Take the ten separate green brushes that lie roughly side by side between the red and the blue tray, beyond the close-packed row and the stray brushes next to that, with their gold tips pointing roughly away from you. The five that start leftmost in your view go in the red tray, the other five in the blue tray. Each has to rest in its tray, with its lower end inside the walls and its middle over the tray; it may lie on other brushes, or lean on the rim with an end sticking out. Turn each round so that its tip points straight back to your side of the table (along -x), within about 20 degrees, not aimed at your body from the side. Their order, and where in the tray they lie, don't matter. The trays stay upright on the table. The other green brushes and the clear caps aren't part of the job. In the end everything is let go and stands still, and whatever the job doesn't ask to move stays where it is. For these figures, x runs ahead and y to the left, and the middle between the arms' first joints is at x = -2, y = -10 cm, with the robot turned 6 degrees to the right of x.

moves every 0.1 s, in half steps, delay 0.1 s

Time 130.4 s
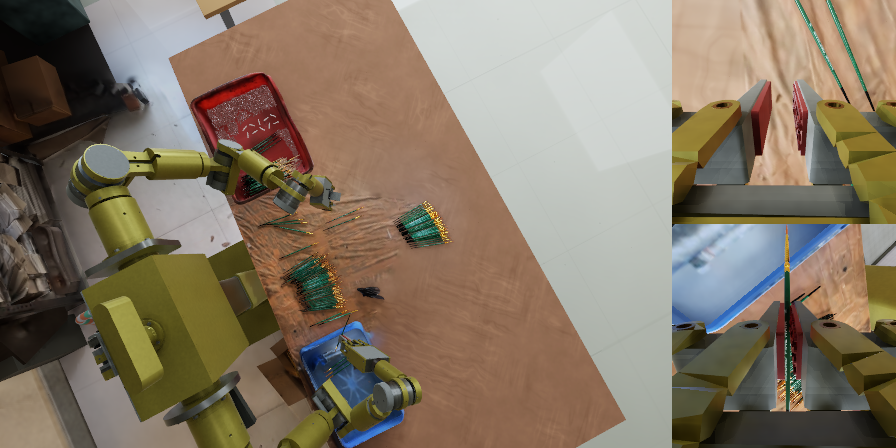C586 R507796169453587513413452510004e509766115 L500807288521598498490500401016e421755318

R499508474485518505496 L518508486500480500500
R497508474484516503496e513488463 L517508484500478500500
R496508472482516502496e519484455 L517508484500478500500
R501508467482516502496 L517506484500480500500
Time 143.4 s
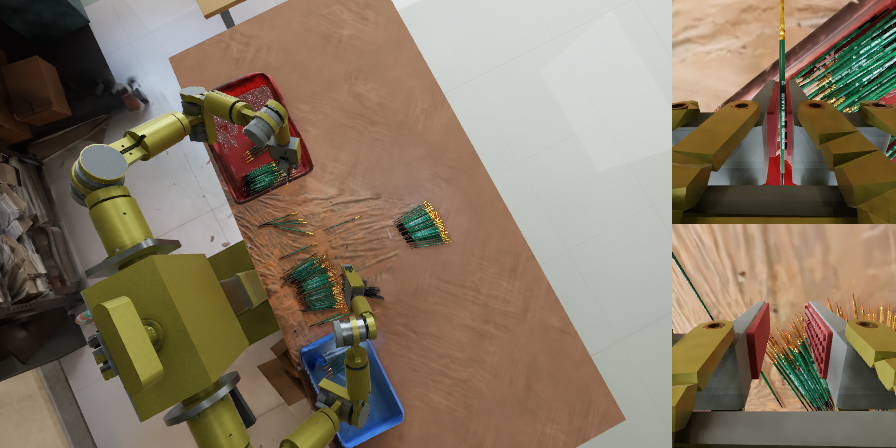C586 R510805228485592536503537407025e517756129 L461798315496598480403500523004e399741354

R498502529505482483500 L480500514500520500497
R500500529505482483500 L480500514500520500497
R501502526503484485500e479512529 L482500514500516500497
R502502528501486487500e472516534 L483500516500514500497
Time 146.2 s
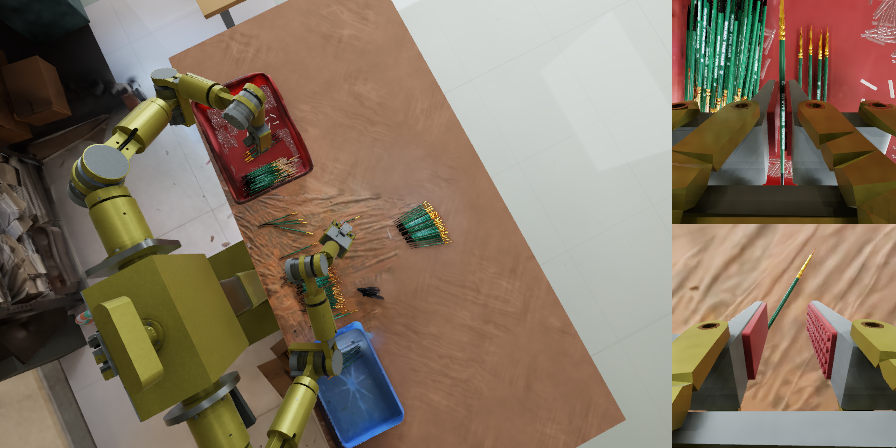C586 R512810267522590537580505440028e497754163 L435800334483598488443500582004e381736365

R500512512497496496500e474510512 L491514508
R495512513500498498500 L491514506
R498510511500496498500 L493514504
R500510508500496498500 L495512503
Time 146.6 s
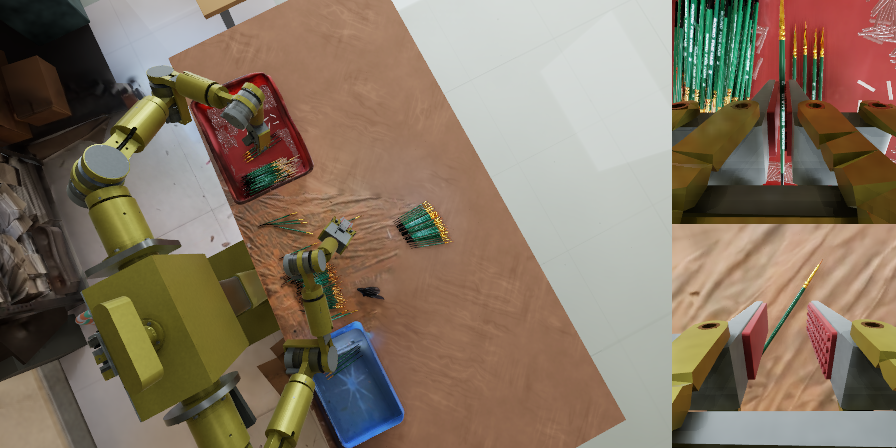C586 R512812270524590536582502442028e494755165 L433803335483598488443500582004e379735366

R502508508499498496500 L495510505
R501506506e483506508 L495508503
R498506502e482510504 L498508500
R496510501 L498508500
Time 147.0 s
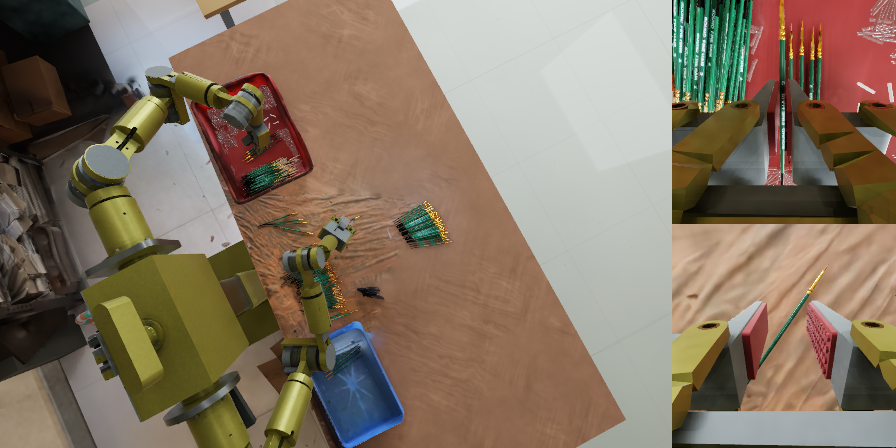C586 R512813271525590537583500444028e493755166 L432805336483598488443500582004e377736366

R500508500 L498508502e493490506
R500508502 L498508502e493488507
R500508502 L498506502
R500506500 L500506500
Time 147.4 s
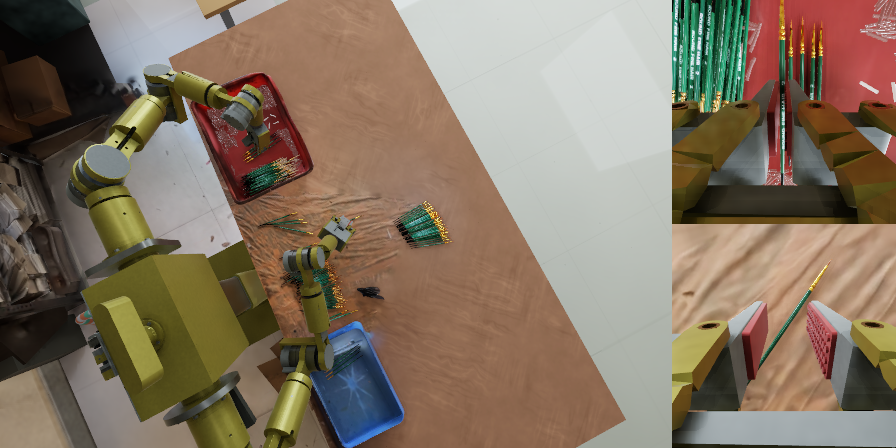C586 R512815271525590536583500444028e492756166 L432806336483598488443500582004e377735367

R500504500 L500504500
R500504500 L498504500
R498504500 L498504500
R500506500 L500506500
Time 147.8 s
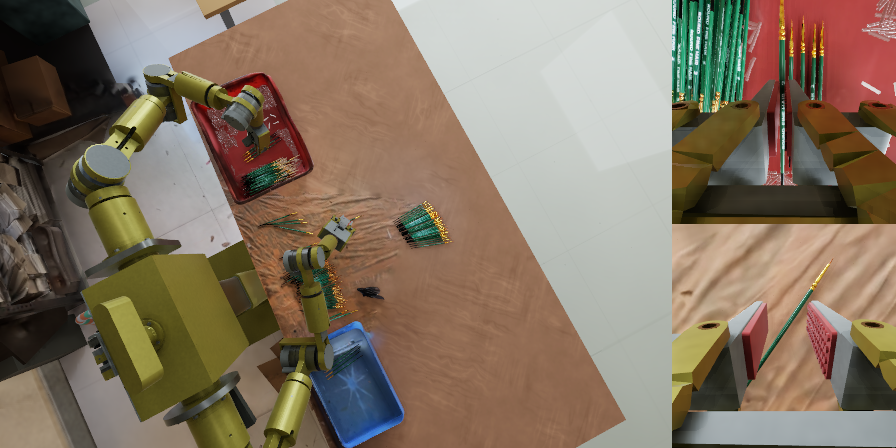C586 R512816271525590536583500444028e492756166 L432807336483598488443500582004e376735367

R500506500 L500506500
R500506500 L500504500e497490505
R500506500 L500506500e497488505
R500506498 L498504502
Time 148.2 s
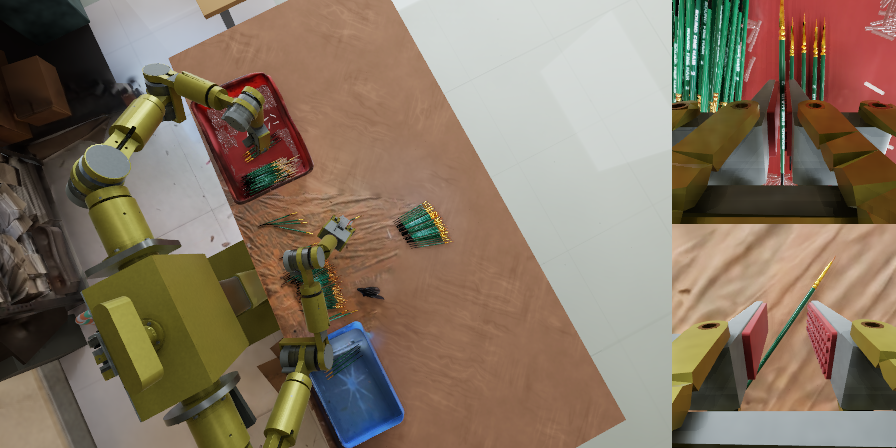C586 R512817272524590537583500444028e491757166 L432808336483598488443500582004e376734367

R500504498 L498504502
R500504500 L500504502
R500506500 L500506500
Re490506500
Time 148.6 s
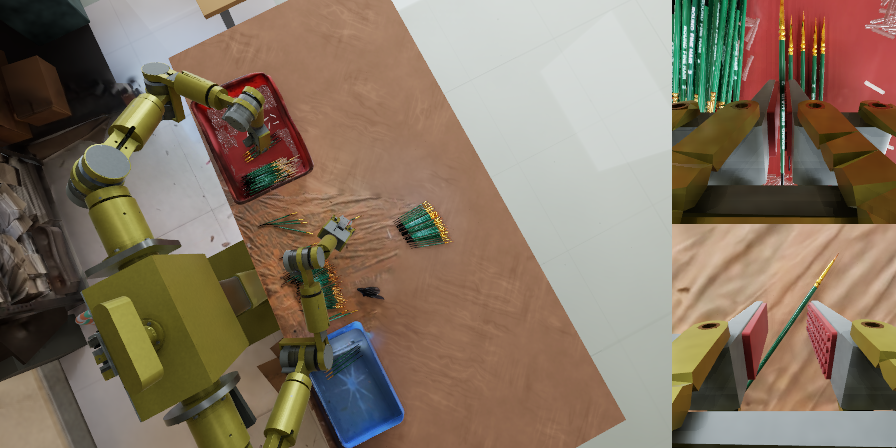C586 R512818272524590537583500444028e491757166 L432809336483598488443500582004e376734367

Re490506502
hold
hold
hold
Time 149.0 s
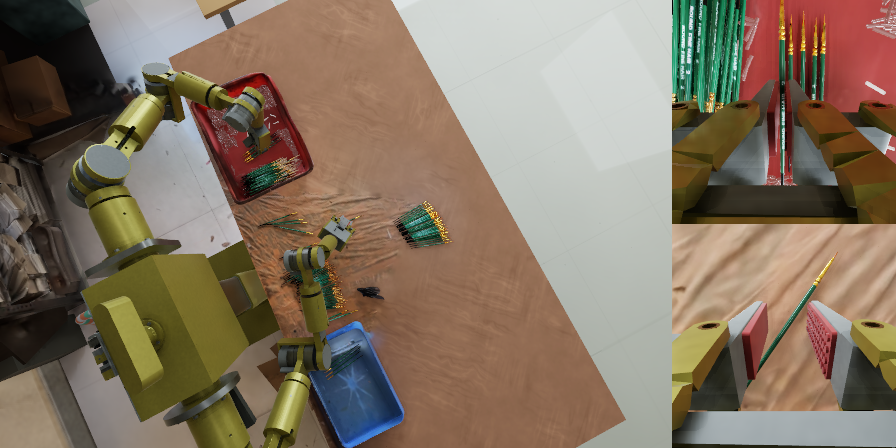C586 R512818272525590537583500444028e490758166 L432809336483598488443500582004e376734367

R500504500 L500508500
R500508502 L500518500
R500508500 L498522500
R500506500 L498520500
R500504500500500500494 L500522500
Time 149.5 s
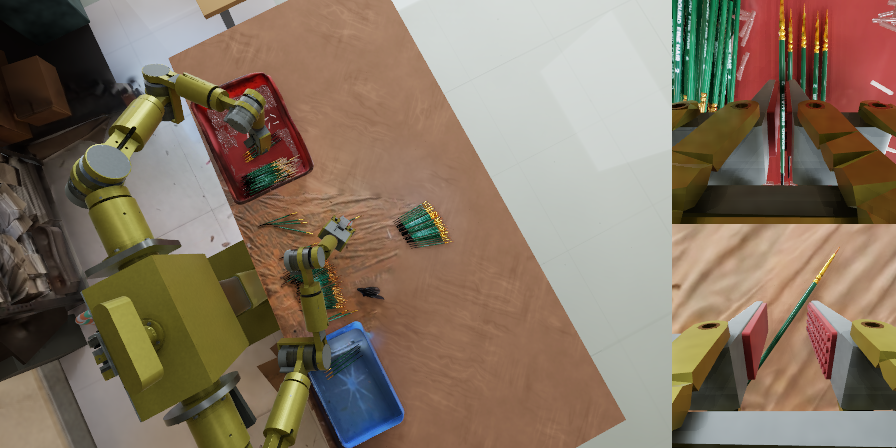C586 R512820272525590537583500444028e490758166 L432813336483598488443500582004e375736367

R500504500500500500494 L500522500
R500504500500500500484 L498518500
R500502500500500500489 L500512498
R500502498500500500488 L500506498500502500514
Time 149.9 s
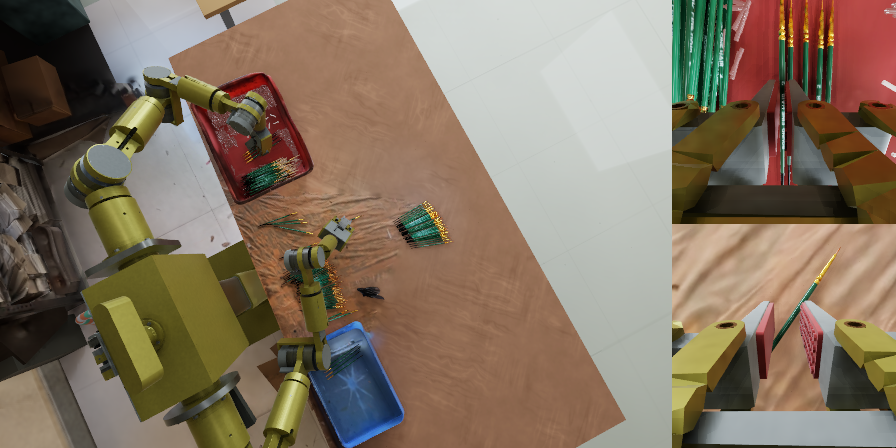C586 R512820272525590537583500444014e490758166 L432817336483598488443500582004e375737366

L500502500500502500514
R500502500500500500491 L500496500500500500513
R500502500500500500495 L500490500500500500505
R506498491 L500482500
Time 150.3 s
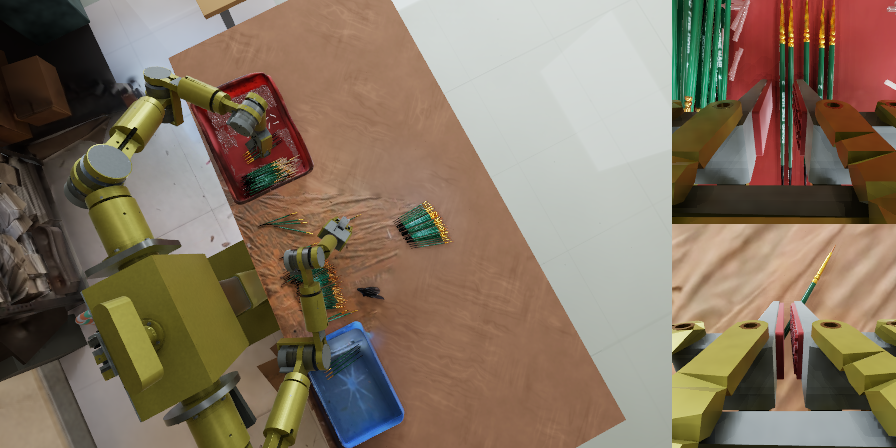C586 R512820272525589537583500444004e490758165 L432817336483598488444500583015e375737366

R513492483 L500476500
R516496478 L500474500500498498510
R516498480 L502474502502498498510
R518500478 L500474502502500500519
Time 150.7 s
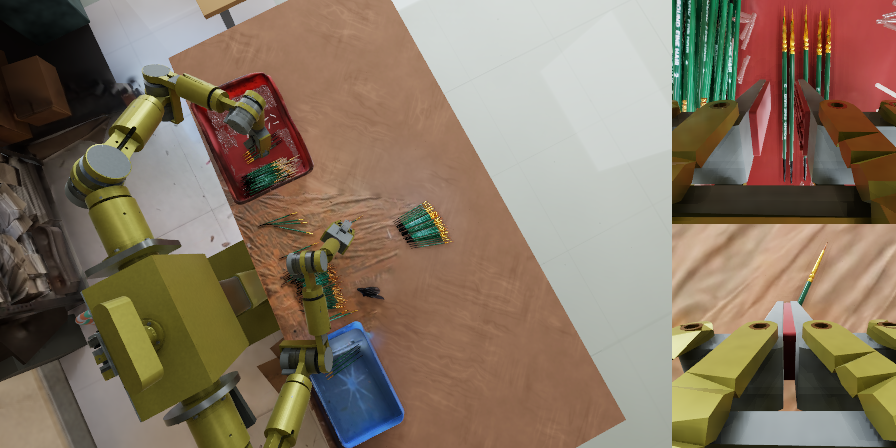C586 R515819269525589537583500444000e492760163 L432813336483598488444500583020e375735367

R516502478 L500474500500500500515
R516502480e499514486 L502474500500500500522
R516500480e497514486 L502474502500500500515
R516502478 L502474502500500500512
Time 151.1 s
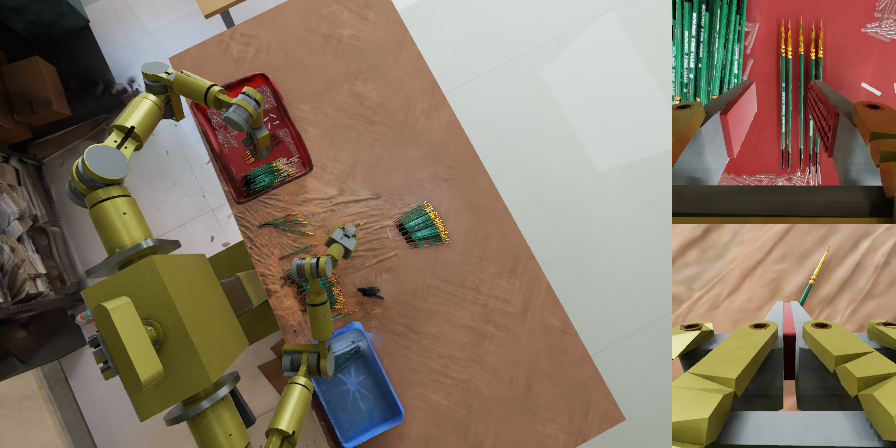C586 R518819265525590537583500444000e493762159 L432807336483598489444500583042e376733367

R516502478 L500474502500500500505
R516500478 L500474500
R516500478 L502474500
R510500488 L502484500
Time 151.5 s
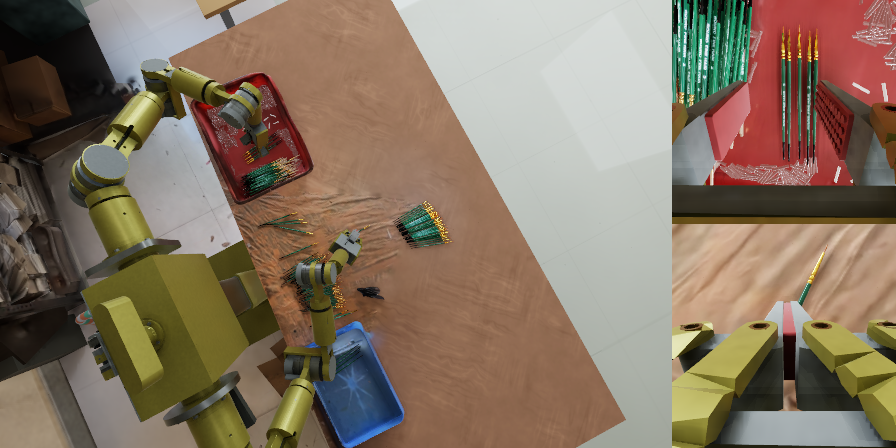C586 R522819260525589537583500444000e494763156 L432802336483598489444500583048e377731368

R510502490 L502486500
R511502485 L500482500e499480506
R509502486 L500484502e500478508
R506502491 L500486502
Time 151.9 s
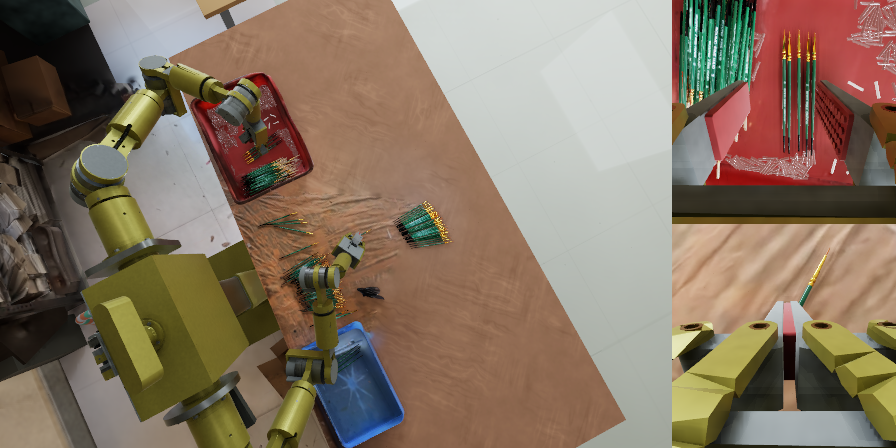C586 R524819258525589537583500444000e495764153 L432798336483598488444500583048e378728369

R505502495 L500484500
R503502495 L500486500
R503502495 L500488502
R502502498500500500514 L500494502
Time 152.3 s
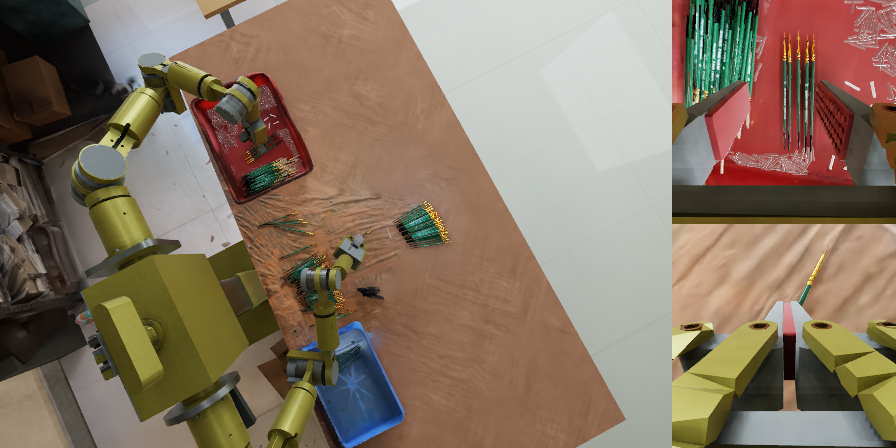C586 R524820257525589537583500444000e496765152 L432795336483598488444500583048e378726369

R500502500500500500509
R500500500500500500521
R502496500500500500514
R500492500500500500511
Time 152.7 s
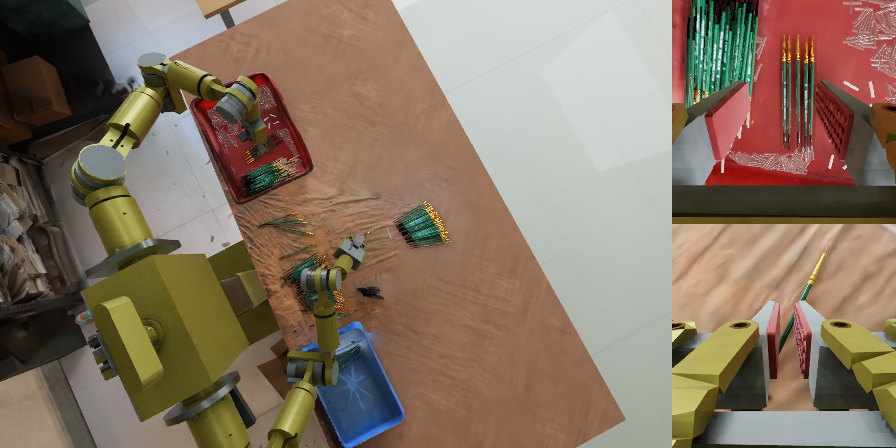C586 R525820257525589537583500444018e496765152 L432795336483598488444500583048e378726369

R500490500
R500492500
R500494500
R498494500496506503500
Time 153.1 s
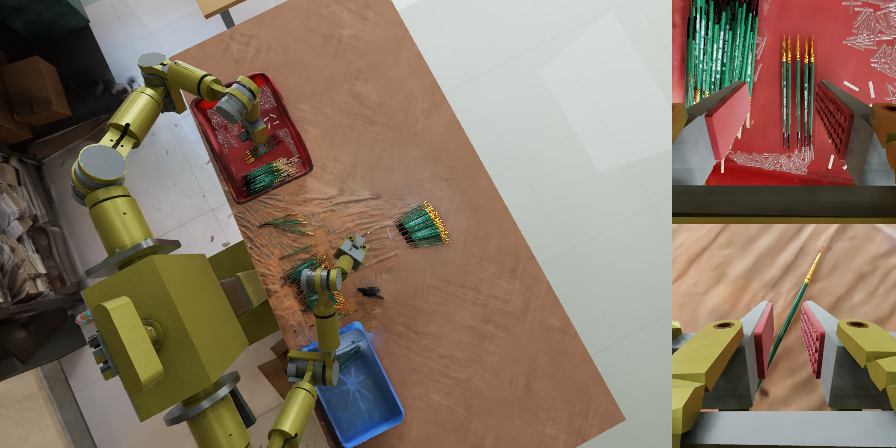C586 R525819256525590537583500444020e496764153 L432795336483598488444500583048e378726369

R498494500495514505500 Le498490502
R499494504495514503500 Le499490504
R498496502496510503500
R498496500497514505500
